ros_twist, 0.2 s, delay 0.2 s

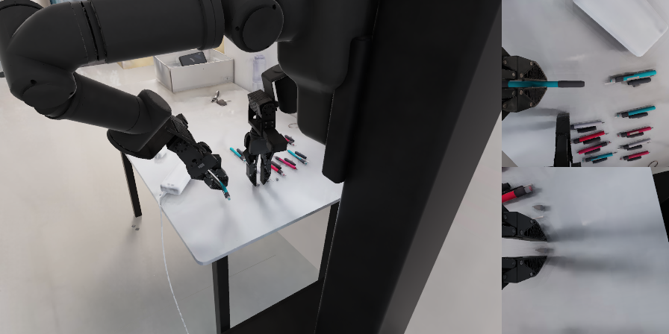R 218 54 15, 0 0 -100, 15 99 0, 23. L 204 179 58, 18 -52 -83, -18 -85 50, 11. Camera -522 504 617, 73 -42 -54, -49 -87 1

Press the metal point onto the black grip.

right_twist: {linear: {x: 0.000, y: 0.000, z: 0.000}, angular: {x: 0.00, y: 0.00, z: 0.00}}
right_gripper: {position: 0.000}
left_twist: {linear: {x: 0.000, y: 0.000, z: 0.000}, angular: {x: 0.00, y: 0.00, z: 0.00}}
left_gripper: {position: 0.000}
